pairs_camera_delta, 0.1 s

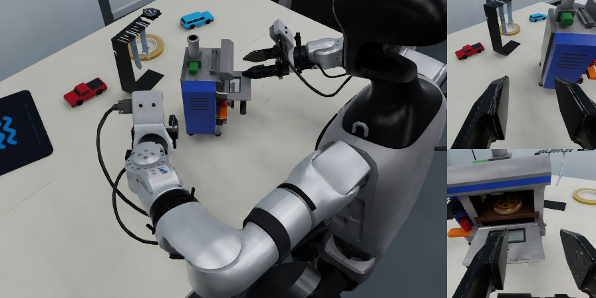R 55 -189 859, -97 11 22, 7 -72 69, 52. L -121 -56 699, -7 -52 85, 100 -6 5, 44. Camera 711, 0 -61 -79

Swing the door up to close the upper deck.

R: position x=+30 y=-18 z=+13 rotation rx=-1.8 ry=-6.6 rz=+8.4 grip=-15 | L: position x=+21 y=-7 z=+9 rotation rx=+2.6 ry=-6.9 rz=+9.8 grip=+1
